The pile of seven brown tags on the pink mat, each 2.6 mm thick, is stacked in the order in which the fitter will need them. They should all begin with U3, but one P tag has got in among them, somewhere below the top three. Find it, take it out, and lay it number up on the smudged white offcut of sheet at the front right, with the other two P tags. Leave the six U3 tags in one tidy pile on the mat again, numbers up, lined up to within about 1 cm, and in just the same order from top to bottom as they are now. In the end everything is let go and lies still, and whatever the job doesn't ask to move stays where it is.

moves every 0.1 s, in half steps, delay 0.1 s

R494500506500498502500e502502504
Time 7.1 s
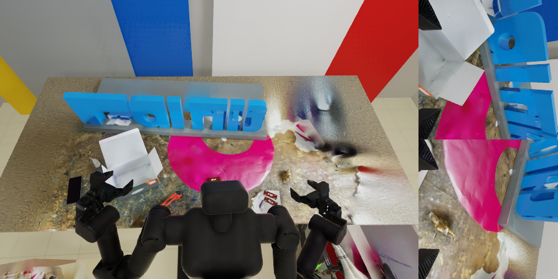C559 R624789353468558575592498540103e593770240 L406755348529557577593504463104e419767248

R477500523502494506500e509508518
R450500548502486510500e516518537
R423496569503478514500e525524557
R400488584503472516500e533528574
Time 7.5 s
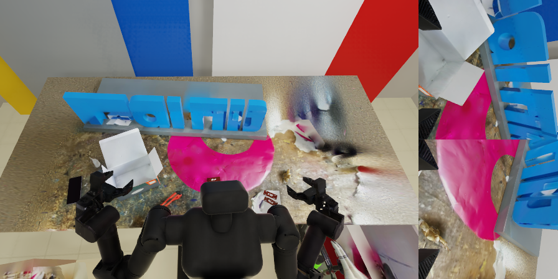C559 R617790359460556573589503546103e595772245 L406755348529557577593504463104e419767248

R384484589501466516500e538526590
R368476588499460514500e543522604
R360472582498458510500e545514614
R361470570494456504500e547504622
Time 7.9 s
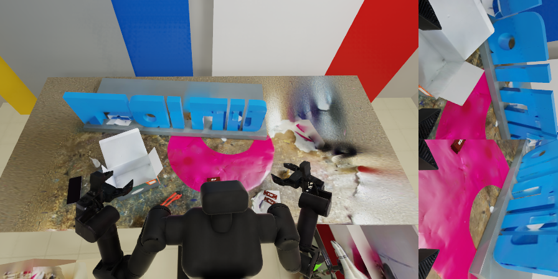C559 R592787375438551560574513566103e603776263 L406755348529557577593504463104e419767248

R367472554490454498500e548490626
R382476541488458491500e548478626
R405484526485462483500e545464618
R427492515483466477500e543454612
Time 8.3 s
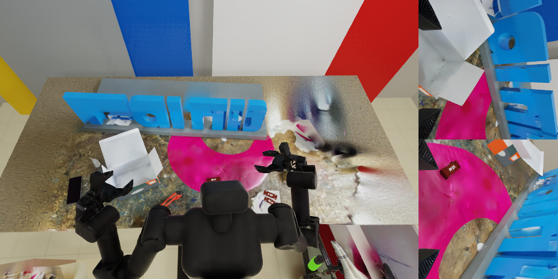C559 R567784384425557534552519583103e612774287 L406755348529557577593504463104e419767248

R456498510483474475500e542444600
R482504505483482471500e540438586
R506508504483488469500e537436572
R522508503483494469500e533436560
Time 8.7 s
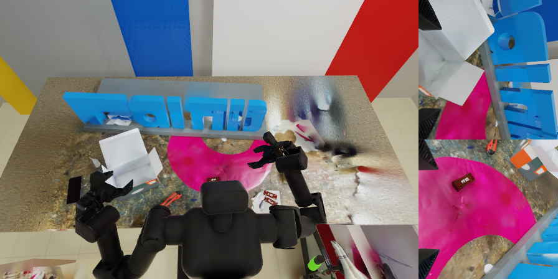C559 R560785385433574512541522588103e621763305 L406755348529557577593504463104e419767248

R534508504485500471500e530440547
R538506504489502475500e525446533
R540504504491504480500e521456523
R534502502495506484500e515468515
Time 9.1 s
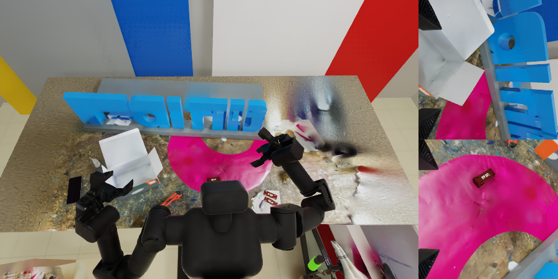C559 R566787385448585504545524586103e626752314 L406755348529557577593504463104e419767248

R520500501498504490500e510480508
R508498500e504492504
hold
hold
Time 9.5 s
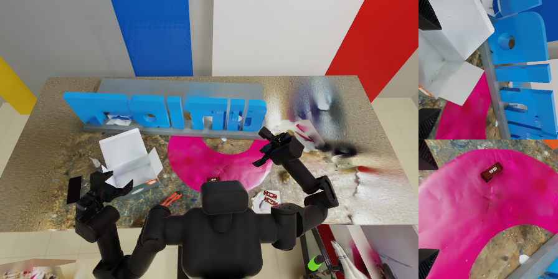C559 R570787385453588503548522585103e628748316 L406755348529557577593504463104e419767248

hold
hold
R494502502500498502500e498500504
R476510503498494502500e491502512
R452518504498490502500e481504523
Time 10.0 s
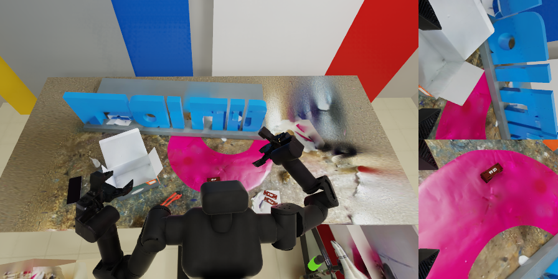C559 R569787385453588502548523585103e627748317 L406755348529557577593504463104e419767248

R424524501500484502500e472506533
R404530498500478502500e466504541
R384534493500474502500e458502550
R372534486500472502500e449496558
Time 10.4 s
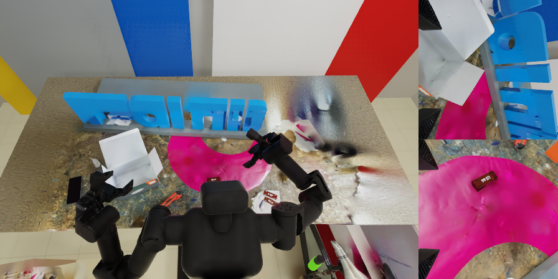C559 R553793385452588496537524590103e621749324 L406755348529557577593504463104e419767248

R363534476500468500500e443490564
R363536468502466496500e437482567
R370538460506466492500e433474567
R384542455509466488500e431464565
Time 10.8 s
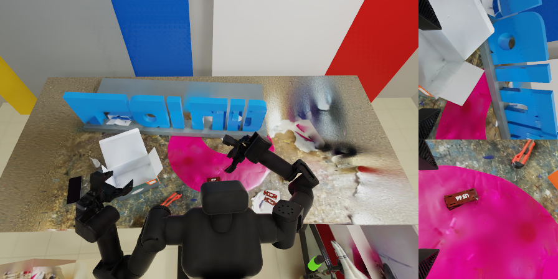C559 R525802379455588486517524596103e610746336 L406755348529557577593504463104e419767248

R404546450509468484500e429456561
R428548453509472480500e429450557
R452550460511474478500e430444551
R475550471515478477500e434442543
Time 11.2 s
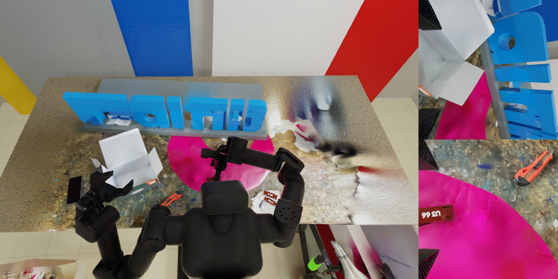C559 R507812368468593482498518598103e596738347 L406755348529557577593504463104e419767248

R501548484517482473500e438442535
R516544497517486473500e443442529
R528538509517488475500e451446522
R535528518517492477500e459452516
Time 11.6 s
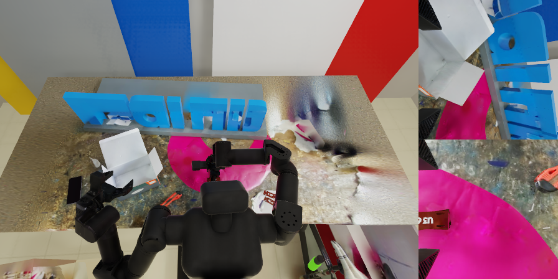C559 R507822365487599490489508599103e584727354 L406755348529557577593504463104e419767248

R535520520515496483500e467460511
R527512519513496487500e478470507
R517506515508498490500e484482503
R504502504e492494502
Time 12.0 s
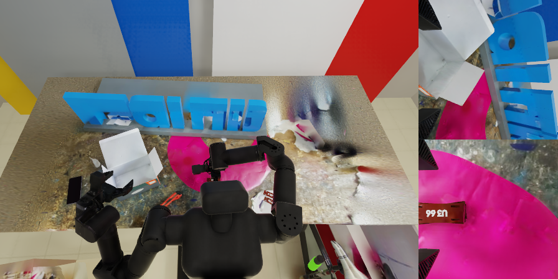C559 R514826368499600499487501599103e578720356 L406755348529557577593504463104e419767248

hold
hold
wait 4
R500504502500500502495
R500508502500498502495
